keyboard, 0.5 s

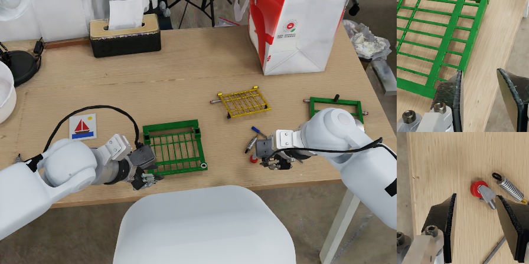R 165 947 669, -33 85 42, -5 -46 89, 29. L -100 941 618, 50 75 44, 50 17 -85, 26. Camera 1037, 0 78 62, 100 0 0

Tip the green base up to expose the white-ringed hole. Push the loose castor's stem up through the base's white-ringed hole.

R> f2 w12 k3 q6 l8 x1 L> d15 w11 k4 e5 j3 x1
